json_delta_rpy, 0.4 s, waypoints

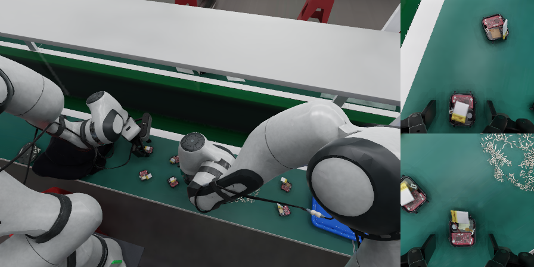R 326 69 15, 0 0 -100, -62 -79 0, 76. L 456 326 16, 8 -32 -94, -96 -27 0, 73. Camera 13 -42 869, 56 15 -81, 26 -97 0

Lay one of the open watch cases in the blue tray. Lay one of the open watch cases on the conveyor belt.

{"right": {"grip": 0.85}, "left": {"position": {"x": -3.2, "y": 0.7, "z": 1.0}, "rotation": {"roll": 0.3, "pitch": 0.2, "yaw": -0.2}}}
